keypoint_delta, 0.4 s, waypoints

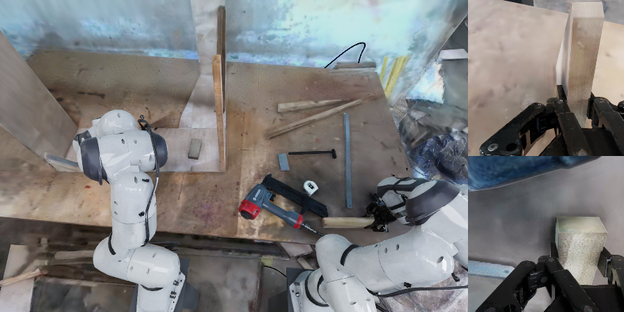R 620 1124 363, -31 95 -1, 2 -1 -100, 44. L -502 1074 497, 10 82 -56, -98 -1 -18, 23. Camera 1141, 1 84 54, 100 -1 0

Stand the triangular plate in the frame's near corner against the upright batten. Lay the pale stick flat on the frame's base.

R513456501500500460498500540 L500500500522500504478500496
